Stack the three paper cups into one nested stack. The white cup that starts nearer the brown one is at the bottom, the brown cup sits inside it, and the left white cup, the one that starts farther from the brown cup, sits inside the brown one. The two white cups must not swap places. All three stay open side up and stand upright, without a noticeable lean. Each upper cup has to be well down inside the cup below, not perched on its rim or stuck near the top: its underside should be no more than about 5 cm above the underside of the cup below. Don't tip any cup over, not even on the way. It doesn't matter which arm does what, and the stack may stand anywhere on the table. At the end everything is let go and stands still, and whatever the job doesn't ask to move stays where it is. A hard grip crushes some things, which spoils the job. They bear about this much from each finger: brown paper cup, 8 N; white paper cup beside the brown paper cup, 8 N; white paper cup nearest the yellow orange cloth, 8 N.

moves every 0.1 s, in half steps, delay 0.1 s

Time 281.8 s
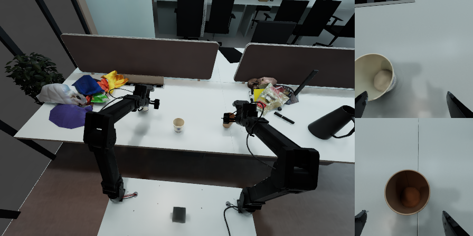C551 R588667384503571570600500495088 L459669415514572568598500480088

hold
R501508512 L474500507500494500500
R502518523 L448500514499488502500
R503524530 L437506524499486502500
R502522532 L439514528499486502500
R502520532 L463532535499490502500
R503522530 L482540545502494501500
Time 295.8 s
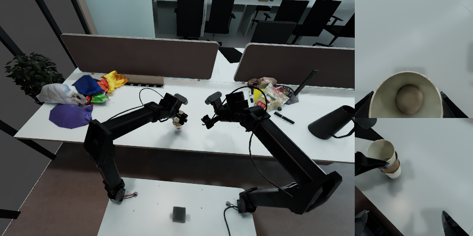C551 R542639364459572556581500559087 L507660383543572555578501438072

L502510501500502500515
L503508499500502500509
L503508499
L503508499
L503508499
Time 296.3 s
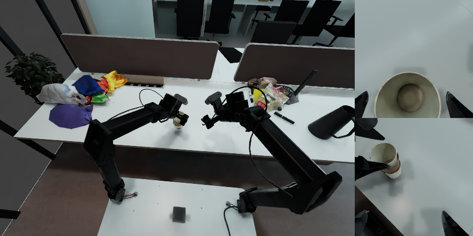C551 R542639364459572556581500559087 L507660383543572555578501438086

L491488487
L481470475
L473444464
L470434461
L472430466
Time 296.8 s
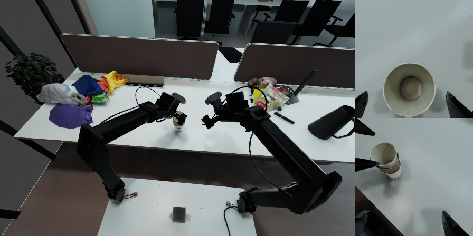C551 R542639364459572556581500559087 L503653379543571555578501438086

L478424471
L487456480
L495488488
L499506493
L502504496
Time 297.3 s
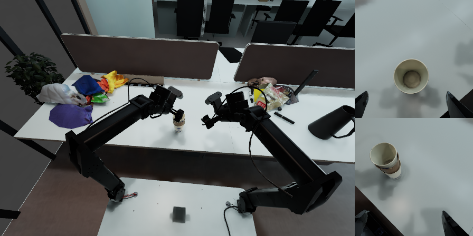C551 R542639364459572556581500559087 L500642374543571555578501437086

L502502496
hold
hold
hold
hold
hold
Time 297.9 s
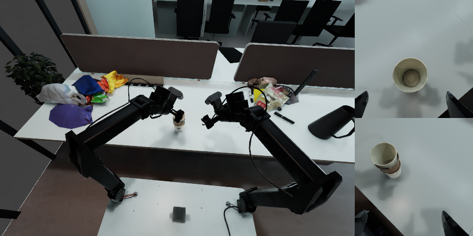C551 R542639364459572556581500559087 L500642374543572555578501437086

hold
hold
hold
hold
hold
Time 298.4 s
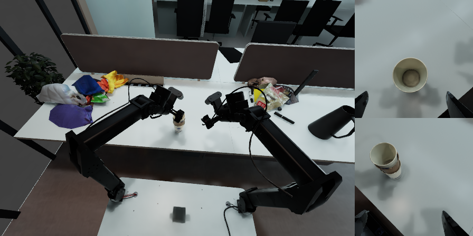C551 R542639364459572556581500559087 L500642374543572555578501437086

hold
hold
hold
hold
hold
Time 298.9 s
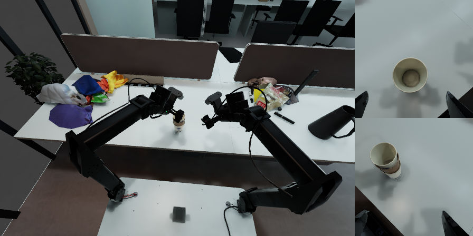C551 R542639364459572556581500559087 L500642374543572555578501437086

done
